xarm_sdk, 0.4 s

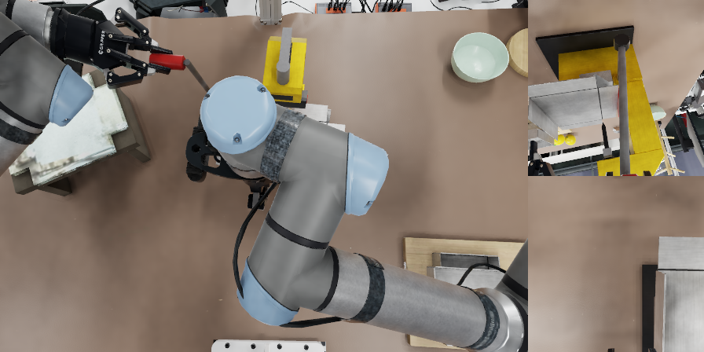R 457 -4 224, 0 -4 -100, 99 -11 1, 32. L 655 171 318, -2 -88 -48, 98 -11 17, 28. Camera 318 -35 833, 23 5 -97, 0 -100 -5
right.set_servo_cartesian([456.7, -3.6, 224.1, 179.5, 2.0, 83.5])
right.set_gripper_position(306)
left.set_servo_cartesian([655.4, 171.2, 318.3, 160.6, 59.6, 66.5])
left.set_gripper_position(272)

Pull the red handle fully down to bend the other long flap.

right.set_servo_cartesian([449.1, -13.2, 225.0, 180.1, 0.0, 83.5])
right.set_gripper_position(309)
left.set_servo_cartesian([655.3, 171.4, 318.1, 160.6, 59.6, 66.5])
left.set_gripper_position(275)
